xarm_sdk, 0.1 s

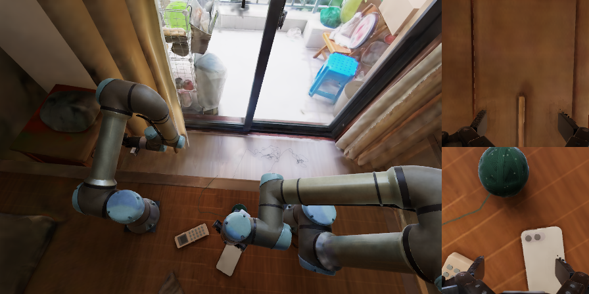R -91 -27 432, -2 3 -100, -59 -80 -1, 88. L 475 664 231, 13 99 1, 0 -1 100, 88. Camera -163 21 1349, 47 -1 -88, 1 -100 2
right.set_servo_cartesian([-91.2, -26.6, 431.7, -179.3, 2.0, -36.4])
right.set_gripper_position(850)
left.set_servo_cartesian([475.2, 663.8, 230.7, 89.3, -0.1, 172.6])
left.set_gripper_position(850)

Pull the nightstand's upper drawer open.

right.set_servo_cartesian([-125.3, -49.0, 416.0, -180.0, 0.4, -28.6])
left.set_servo_cartesian([475.2, 663.8, 230.6, 89.3, -0.1, 172.6])
